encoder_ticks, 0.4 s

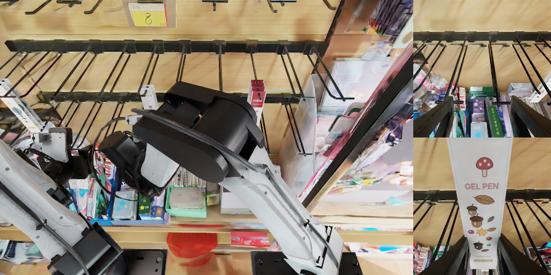R joints 61 134 63 42 59 25, 356 159 527, 97 -2 -25, -2 -100 2, 32. L joints 51 114 14 69 46 23, 288 351 521, 93 0 -36, 1 -100 1, 62. Camera -82 -1 1051, 61 2 -79, 2 -100 -1
2743,3578,2762,2525,2721,2333,32,2623,3346,2208,2829,2572,2312,62

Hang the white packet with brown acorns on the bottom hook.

2795,3514,2704,2477,2753,2389,0,2623,3346,2208,2829,2572,2312,62
